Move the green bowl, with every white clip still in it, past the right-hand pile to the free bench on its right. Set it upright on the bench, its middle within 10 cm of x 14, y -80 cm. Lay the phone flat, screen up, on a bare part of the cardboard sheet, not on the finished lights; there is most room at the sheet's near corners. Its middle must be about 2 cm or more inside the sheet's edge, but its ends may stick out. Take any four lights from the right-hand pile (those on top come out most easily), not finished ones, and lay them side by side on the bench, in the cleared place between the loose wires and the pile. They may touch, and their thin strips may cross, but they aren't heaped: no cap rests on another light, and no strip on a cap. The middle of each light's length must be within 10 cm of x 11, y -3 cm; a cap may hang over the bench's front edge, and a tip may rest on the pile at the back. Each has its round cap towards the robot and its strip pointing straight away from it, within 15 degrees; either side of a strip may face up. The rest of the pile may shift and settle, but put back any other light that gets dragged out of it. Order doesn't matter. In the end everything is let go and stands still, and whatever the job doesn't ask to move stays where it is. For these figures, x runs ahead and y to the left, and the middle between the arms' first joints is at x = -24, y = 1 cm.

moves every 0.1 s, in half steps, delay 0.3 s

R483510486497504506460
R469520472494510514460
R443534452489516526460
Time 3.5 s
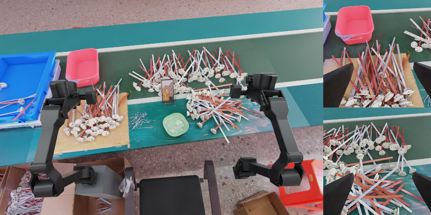C560 R600676381499561579600500501086 L397677372496563578600499506087

R426542438486520531473
R412552424483524537494
R409556421483528540500
R406556419483528540500
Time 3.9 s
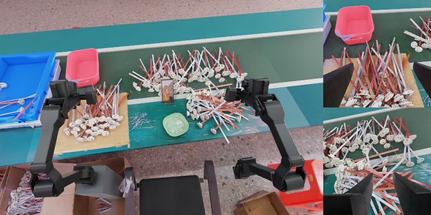C560 R591680374497565576599512493026 L397677372496563578600499506086

R406554419483528540500
R406554419482526541500
R406556419480526543500
R405562423478526543500
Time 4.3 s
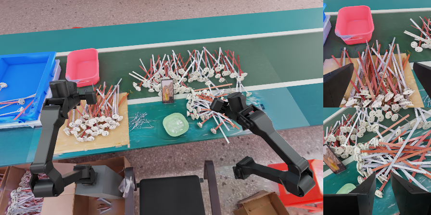C560 R573691358493572569590534473021 L397677372496563578600499506086

R403568430475526543500
R406580447478528543500
R409590461480530543500
R424590481486528534500
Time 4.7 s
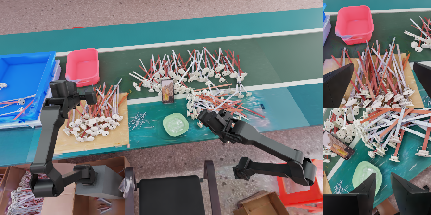C560 R553703342483578560570552451021 L397677372496563578600499506086

R435584495489526528500
R456560502493518521500
R472542503494510514500
R487520501497504506500
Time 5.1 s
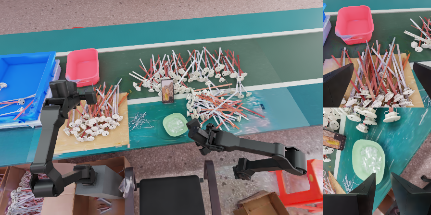C560 R537720336475579555544560433021 L397677372496563578600499506086

R494508500
hold
hold
hold
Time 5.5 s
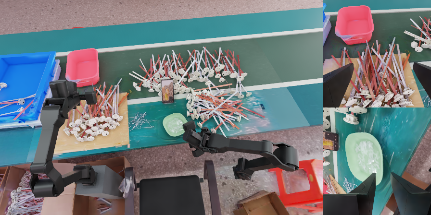C560 R532727336472579555534562429021 L397677372496563578600499506086

R489516506
R477534511
R472546517
R470548521
R478542523
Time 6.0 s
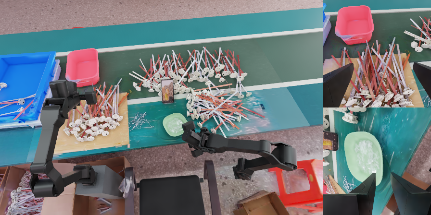C560 R530729337472579555533562429021 L397677372496563578600499506086

R482538521
R486532520
R490528518
R494514511
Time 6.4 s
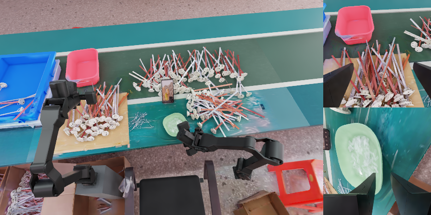C560 R525738341472579555533561429021 L397677372496563578600499506086

R497504503
hold
hold
R500500500500498500479
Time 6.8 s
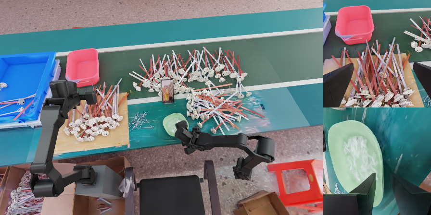C560 R524743344472579555533561428021 L397677372496563578600499506086

R500500500501500501479
R500500500501500501493
hold
hold
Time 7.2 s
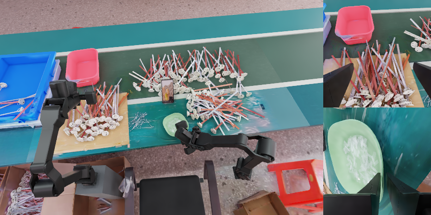C560 R524742344472579555534562429005 L397677372496563578600499506086

hold
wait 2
R501484501
R503464500
R503442500
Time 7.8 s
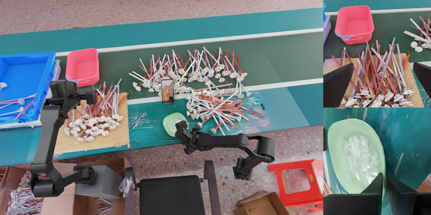C560 R523742344471578555533562429002 L397677372496563578600499506086

R503428500
R508412500
R513400501
R510418501
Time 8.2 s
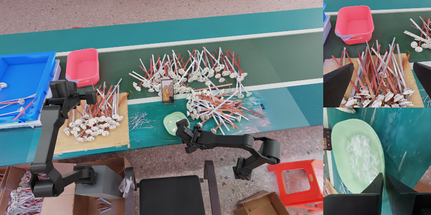C560 R524735344472579555534562429002 L397677372496563578600499506086

R504444501
R500474500
R499488501
hold
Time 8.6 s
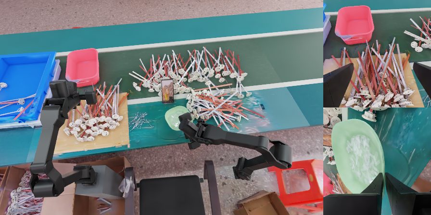C560 R526719344472579555533562429002 L397677372496563578600499506086

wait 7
R525494505500504500499
R551490511500508500499
R592488518499514499499
R613484522499518499499
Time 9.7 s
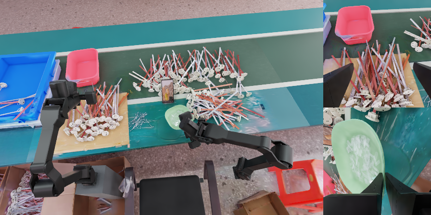C560 R527716344471578555533562429002 L397677372496563578600499506086

R635486526500522497499
R640488526501524499499
R644494527500526500499
R644496527499526499499
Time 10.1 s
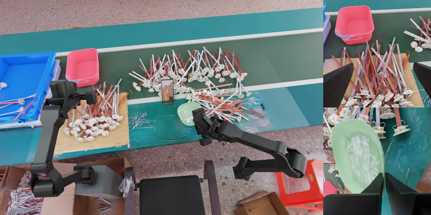C560 R545713348477579557525562425002 L397677372496563578600499506086

R644502527500524497499
R643504526500524497499
R643508526499524499499
R643508526500526500499
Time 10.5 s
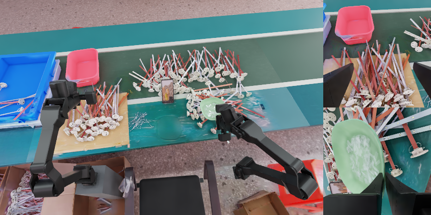C560 R574711354488579561512562422002 L397677372496563578600499506086

R644508527501526499499
R642508527500524497499
R643508529499524499499
R642508527500524500499
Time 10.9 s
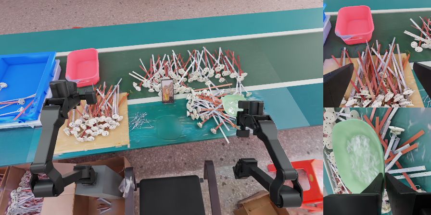C560 R603712359500579562498562421002 L397677372496563578600499506086

R643508526500526500499
R643510526501526499499
R642522527500524497499
R640530529499524499499
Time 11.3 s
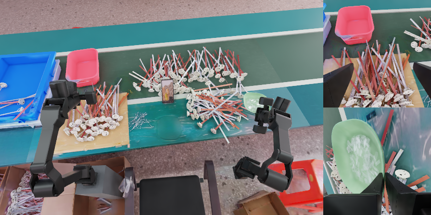C560 R632714365511579561484562423002 L397677372496563578600499506086

R636544527500520500499
R633556525500518500499
R623564523500514500499
R615566523500514500499
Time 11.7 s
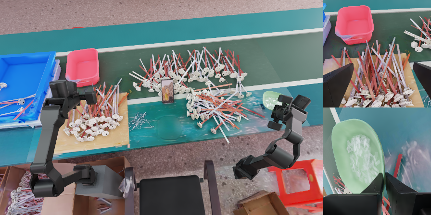C560 R661719371522579558472562427002 L397677372496563578600499506086

R585558516500510500499
R557550511500508500499
R531540505
R517538503
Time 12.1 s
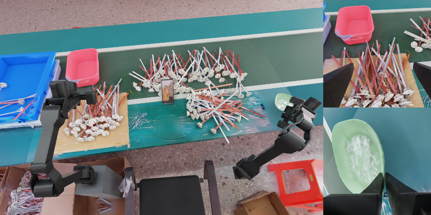C560 R684731375528579555464562430002 L397677372496563578600499506086

R507532501
R504534501
R500520500
R500508500
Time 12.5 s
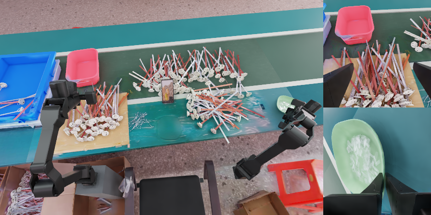C560 R690739376530578555463562431002 L397677372496563578600499506086

R499504499
hold
R499504499
R499504499
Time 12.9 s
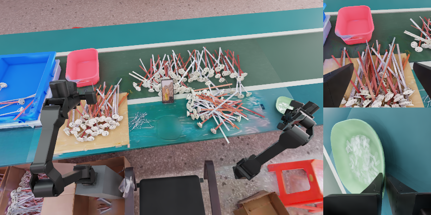C560 R691742377530578555463562431002 L397677372496563578600499506086

R499504499
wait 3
R500500500500500500521 L524508504
R500500500500500500521 L548516508500502497500
R500500500500500500517 L584528515499504496500
L606536521497506494500
R491478486 L625542522499508493500
R483460472 L630544522500506492500
R456432459499490493500 L634544523499506493500
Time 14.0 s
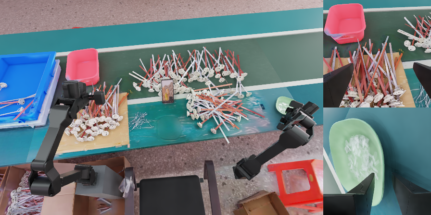C560 R691743376529579555463562431023 L410681374499563577600497503086

R430418451494478486500 L633544525499506493500
R397422460489454472500 L633542525499508493500
R378434470487436462500 L636544525499508493500
R366442477486428458500 L636544525500508492500
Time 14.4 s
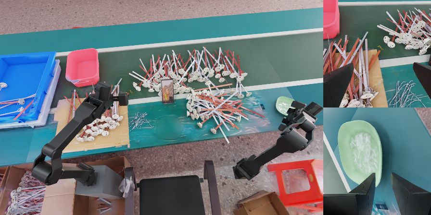C560 R685733370529578555467562429022 L437691378506564576600492498086

R364446475486430458500 L634544523500506492500
R361454475486430458500 L635544526499506493500
R360462474486430458500 L636542525497508492500
R357472474487430456500 L633544527497508492500
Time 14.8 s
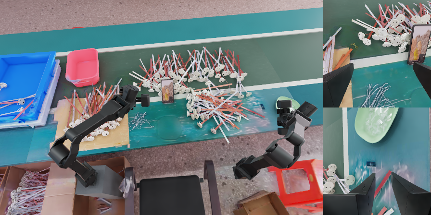C560 R661719364524576560516558420022 L464701383514565575599488492086

R357478474487430456500 L632546529499508493500
R354488474486432458500 L605552545501504496500
R354490474487432459500 L577558559504500499500
R368494477488438463500 L540546553503496500500
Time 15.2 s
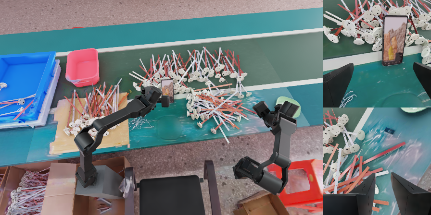C560 R632712359515576563568539437022 L491710388521565573598483488086

R384496478490444465500 L520532539503496500500
R418496484494460475500 L506512520
R443494489496474484500 L501502507
R473496496499490493500
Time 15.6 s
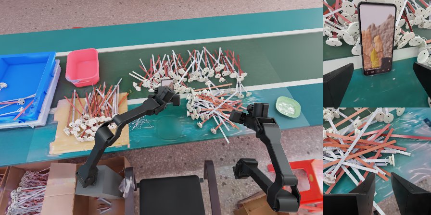C560 R604710354507579561596511474022 L504722397521565573598482487086

R492498500 L500496503
L500496503
hold
hold
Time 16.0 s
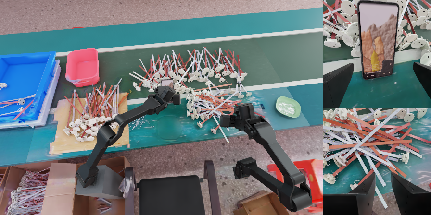C560 R594710352505580560599501490022 L504723399521564574598482488086

hold
L502514518501500501500
L503526537503498503500
L500532545
L503532542501498504500
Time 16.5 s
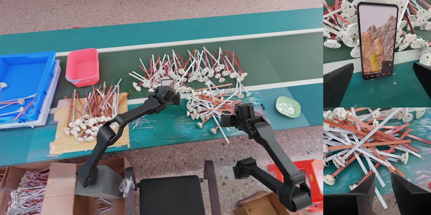C560 R595709352506580560599501489022 L505723400521564574598482488086

L507528538
L506526534
L504522530
L506522525
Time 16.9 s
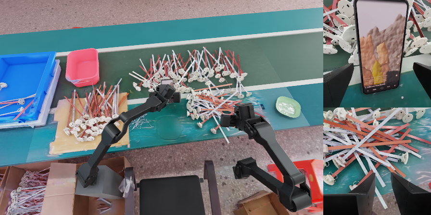C560 R594709352506580560599501489022 L505729408518563575598484489086

L502512516
L501502504
hold
hold
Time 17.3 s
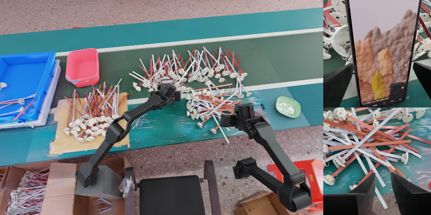C560 R594709352506580560599501489022 L506734413518563575598485489086

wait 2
L500500500500500500460
L499500501500500500460
L499500501500500500460
L499500501500500500460
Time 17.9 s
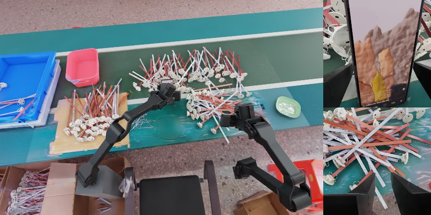C560 R594709352506580560599501489022 L506734413518563575598485489080

L500500500500500500460
L500500500500500500460
hold
hold
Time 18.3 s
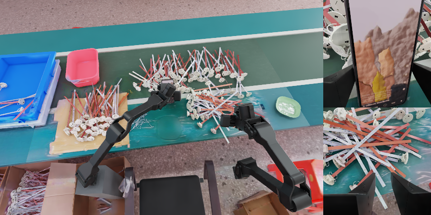C560 R594709352506580560599501489022 L506734413518563575598485489073

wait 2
L499484490
L494470480
L483458466497498500490
L470452459493496499490
L444446440487492499490
L429440424483490497490
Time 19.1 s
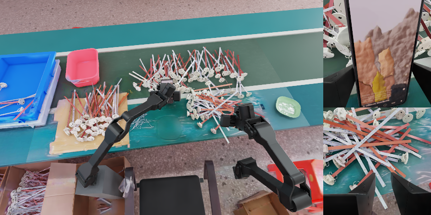C560 R594709352506580560599501489022 L505731411518564575598486489073

L416454406473486496490
L413474394463482495490
L410496389458478495490
L410506389456478496490
